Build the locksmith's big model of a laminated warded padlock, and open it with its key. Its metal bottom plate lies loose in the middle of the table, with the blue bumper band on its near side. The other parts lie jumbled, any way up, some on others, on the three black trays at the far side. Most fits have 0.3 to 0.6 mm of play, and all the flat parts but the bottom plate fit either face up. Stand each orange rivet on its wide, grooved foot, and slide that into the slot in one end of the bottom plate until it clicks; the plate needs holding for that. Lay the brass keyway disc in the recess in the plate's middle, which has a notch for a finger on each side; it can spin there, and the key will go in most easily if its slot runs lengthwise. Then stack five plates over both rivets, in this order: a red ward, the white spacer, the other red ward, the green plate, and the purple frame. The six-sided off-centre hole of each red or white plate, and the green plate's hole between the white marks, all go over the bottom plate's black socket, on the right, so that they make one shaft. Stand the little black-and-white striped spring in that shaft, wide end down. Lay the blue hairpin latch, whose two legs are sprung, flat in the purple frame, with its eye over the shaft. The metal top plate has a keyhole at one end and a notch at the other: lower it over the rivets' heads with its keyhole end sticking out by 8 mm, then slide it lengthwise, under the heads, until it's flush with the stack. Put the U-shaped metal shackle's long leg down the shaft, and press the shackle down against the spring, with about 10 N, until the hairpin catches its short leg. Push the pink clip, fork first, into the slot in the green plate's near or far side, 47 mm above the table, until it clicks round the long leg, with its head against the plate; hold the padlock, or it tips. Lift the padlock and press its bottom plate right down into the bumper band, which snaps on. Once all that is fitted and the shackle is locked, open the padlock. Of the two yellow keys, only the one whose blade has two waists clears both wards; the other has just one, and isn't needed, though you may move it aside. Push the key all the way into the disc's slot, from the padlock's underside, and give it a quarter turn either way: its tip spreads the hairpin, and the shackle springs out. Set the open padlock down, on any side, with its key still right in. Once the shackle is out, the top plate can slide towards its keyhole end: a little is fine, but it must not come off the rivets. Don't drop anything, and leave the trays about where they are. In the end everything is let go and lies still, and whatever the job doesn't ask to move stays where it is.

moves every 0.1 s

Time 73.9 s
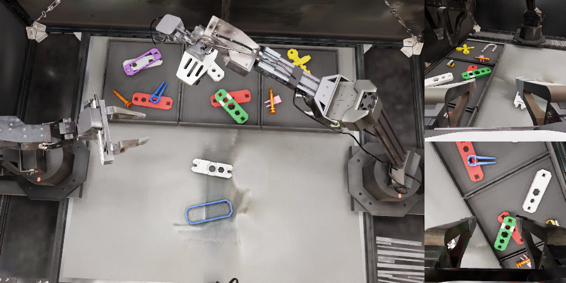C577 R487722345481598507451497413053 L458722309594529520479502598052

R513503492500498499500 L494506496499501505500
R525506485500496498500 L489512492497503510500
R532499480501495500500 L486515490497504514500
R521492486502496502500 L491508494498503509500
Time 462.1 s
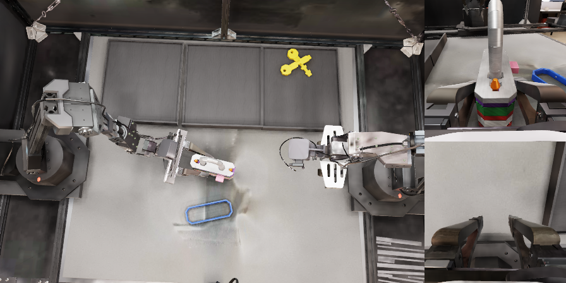C577 R570745290497600502495502400034 L498761292595518476524499597038

R499507493498500498500 L498503497
R499505495 L498503498
R499503496 L498503498
R500502497 L497503498
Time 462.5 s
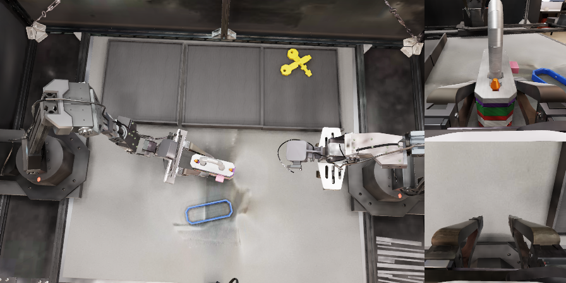C577 R569746289499600500495500400034 L498761292595518476524499597038

R499500498 L498502497
L498503498
L497503497
L497503497
L498503498
L498503497
L498503498
L498502497
L498484491500497502490
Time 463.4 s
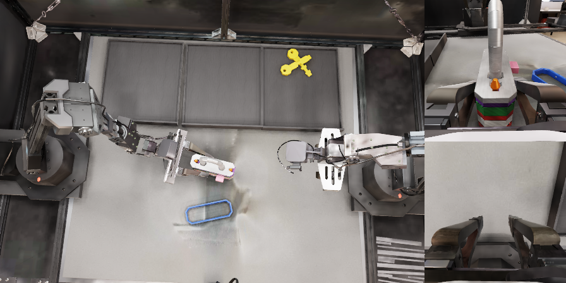C577 R569746288499600500495500400034 L498761292595519477523499597038

L497466485500492502490
L497466472500488500490
L500471466500485497490
L500480471500485496490
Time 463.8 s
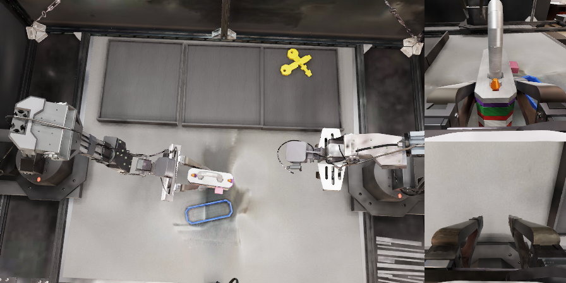C577 R569746288499600500495500400034 L496756280596524489512499599038

L500484471499484496490
L501485475499483495490
L503485476499484495490
L504487483499489495490
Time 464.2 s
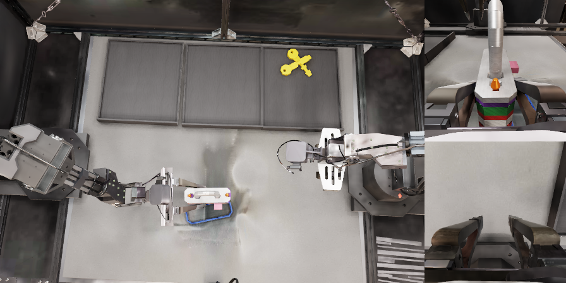C577 R569746288499600500495500400034 L494754269597523504496498600038

L504490489499490496490
L505492492499490496490
L505492491499491495490
L505491489499493495490
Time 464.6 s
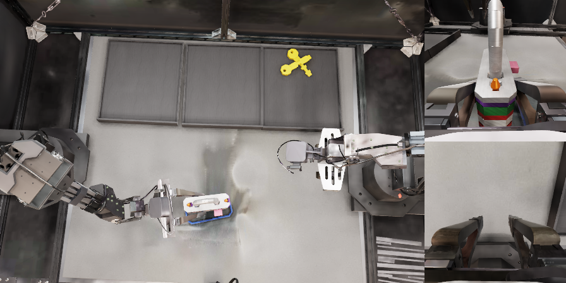C577 R569746288499600500495500400034 L493756265596523513487498599038

L505490492500495495490
L506490494500495496490
L505490495500495496490
L505490494499495496490
